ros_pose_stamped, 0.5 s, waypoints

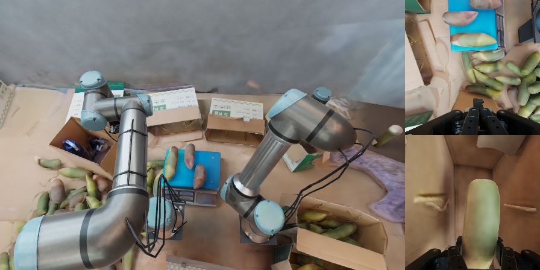R 534 -494 211, 1 0 -100, -35 94 0, 50. L 340 417 452, 0 0 -100, -99 11 0, 1. Camera -160 30 1272, 51 3 -86, 4 -100 -1
right_pose: {position: {x: 0.5338, y: -0.4936, z: 0.2106}, orientation: {x: -0.179, y: 0.984, z: 0.001, w: 0.003}}
right_gripper: {position: 0.0496}
left_pose: {position: {x: 0.3396, y: 0.4167, z: 0.4523}, orientation: {x: 0.668, y: -0.744, z: -0.001, w: 0.002}}
left_gripper: {position: 0.0006}

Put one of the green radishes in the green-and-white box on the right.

right_pose: {position: {x: 0.5330, y: -0.4924, z: 0.0964}, orientation: {x: -0.179, y: 0.984, z: 0.002, w: 0.002}}
right_gripper: {position: 0.0094}
left_pose: {position: {x: 0.3398, y: 0.4167, z: 0.4523}, orientation: {x: 0.668, y: -0.744, z: -0.001, w: 0.002}}
left_gripper: {position: 0.0002}
